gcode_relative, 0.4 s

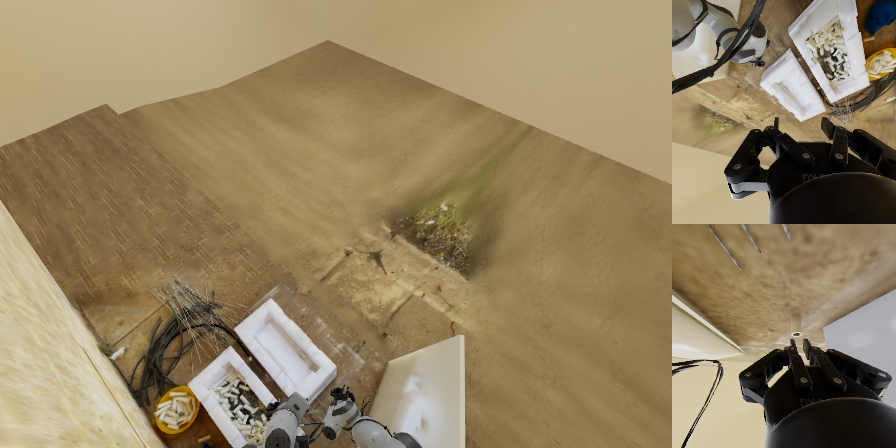R 503 -6 83, 66 -29 -69, 41 91 0, 18. L 349 228 673, 48 1 -88, -4 100 -1, 75. Camera 81 79 2026, 63 -5 -78, -7 -100 0

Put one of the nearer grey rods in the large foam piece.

T1 G91 G1 X-7.7 Y-67.9 Z41.0 A2.7 B8.8 C5.1 S57.8
T2 G91 G1 X8.2 Y-34.6 Z-101.7 A-0.6 B4.7 C1.2 S17.7
